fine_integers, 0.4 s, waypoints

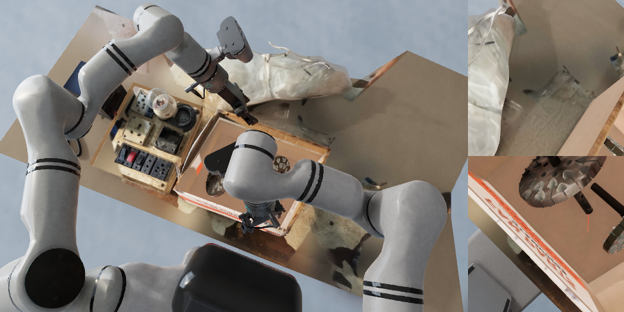R 207 -28 224, -11 -18 -98, 74 -67 4, 64. L 444 96 225, 9 -51 -86, -77 -58 26, 63. Camera 124 11 973, 26 10 -96, 35 -94 0
20722,-2750,22421,27535,12190,-2563,6365,44384,9578,22519,24185,-11169,4261,6319

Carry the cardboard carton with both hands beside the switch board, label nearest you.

20651,-2563,24621,27541,12326,-2448,6418,44314,9765,24319,24285,-11293,4144,6383
